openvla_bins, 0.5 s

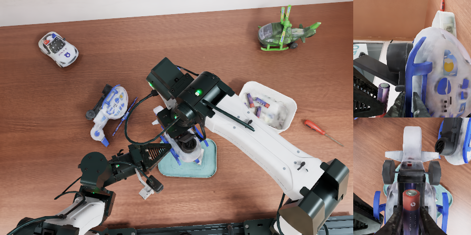R -1 10 726, -19 19 96, 81 -52 26, 13. L -26 80 745, 91 -37 18, -4 37 93, 5. Camera 900, 0 -32 -95

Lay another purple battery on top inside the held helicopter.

126 132 138 128 127 129 24 128 128 128 128 128 128 0
